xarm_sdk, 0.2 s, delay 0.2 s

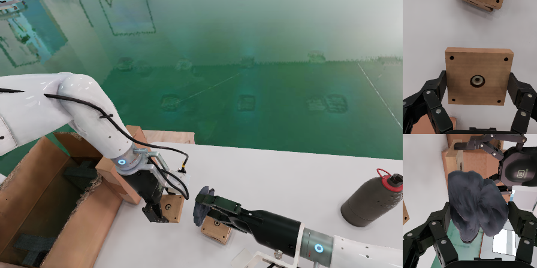R 413 140 176, 22 95 -22, 4 22 98, 74. L 408 252 114, -3 -15 -99, -99 -10 4, 79. Camera 215 31 712, 61 24 -75, 24 -96 -12
right.set_servo_cartesian([413.2, 140.1, 175.7, 102.8, 0.3, 167.1])
right.set_gripper_position(660)
left.set_servo_cartesian([408.4, 251.7, 113.8, 177.6, -8.4, -83.7])
left.set_gripper_position(708)

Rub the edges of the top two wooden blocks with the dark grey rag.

right.set_servo_cartesian([410.9, 140.8, 176.6, 102.6, 0.1, 167.2])
right.set_gripper_position(295)
left.set_servo_cartesian([412.9, 279.6, 68.5, 178.4, -2.5, -67.8])
left.set_gripper_position(341)
